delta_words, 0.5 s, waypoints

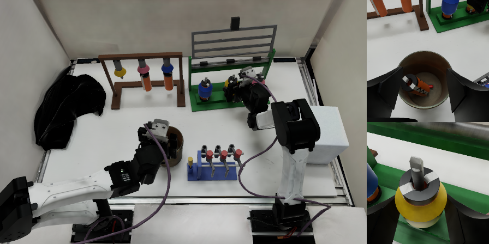R 190 871 714, -43 11 90, 90 -1 43, 60. L -76 766 417, 24 21 95, 97 0 -24, 68. Camera 954, -1 85 52, 100 2 0

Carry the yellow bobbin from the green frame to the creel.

R up 19 tipaway 2 close 4 L down 1 ccw 1 open 1
